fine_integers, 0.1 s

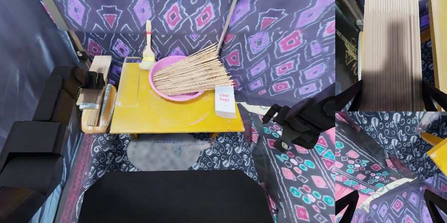R 413 -365 326, 13 -12 -98, 70 71 0, 99. L 664 344 294, 51 -1 -86, -4 -100 -1, 85. Base. Camera 218 26 805, 50 -1 -86, -2 -100 0
41265,-36544,32645,11284,27527,-989,9922,66394,34427,29366,30257,-601,8287,8456,0,0,0

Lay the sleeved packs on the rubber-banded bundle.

41267,-36535,32635,11288,27531,-986,9988,65883,36522,27027,30222,-841,8072,7989,-4,0,-4
